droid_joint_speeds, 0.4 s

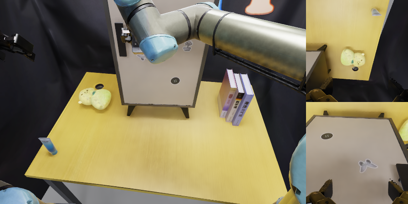R joints 125 -82 90 -130 -115 29, 523 39 531, 63 -5 -77, 2 100 -5, 88. L joints 72 -127 112 -103 -83 -14, 370 416 568, 47 -1 -88, 2 100 0, 88. Camera -119 -4 896, 69 2 -73, 2 -100 -1

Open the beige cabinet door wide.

[0.30, 0.16, -0.07, -0.13, -0.17, 0.26, 0.00, 0.00, 0.00, 0.00, 0.00, 0.00, 0.00, 0.00]
